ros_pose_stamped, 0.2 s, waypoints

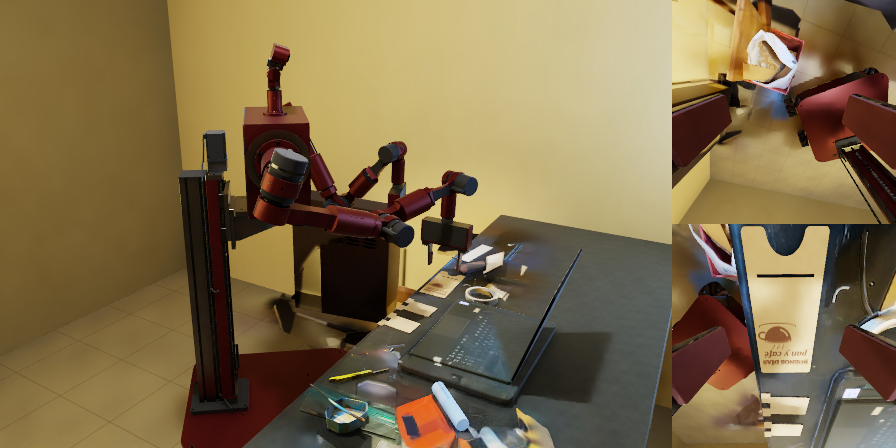R 570 -24 75, -1 0 -100, 78 -63 0, 92. L 470 260 111, 0 1 -100, -37 -93 -1, 92. Base. Camera -10 -1753 867, 12 93 -34, 99 -13 0
right_pose: {position: {x: 0.5699, y: -0.0241, z: 0.0751}, orientation: {x: 0.903, y: 0.430, z: -0.003, w: 0.000}}
right_gripper: {position: 0.0920}
left_pose: {position: {x: 0.4703, y: 0.2602, z: 0.1107}, orientation: {x: -0.982, y: 0.187, z: 0.001, w: 0.004}}
left_gripper: {position: 0.0917}
base: {forward: 0.0000, left: 0.0000, turn_left: 0.000}

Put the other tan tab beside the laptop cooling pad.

finished: true
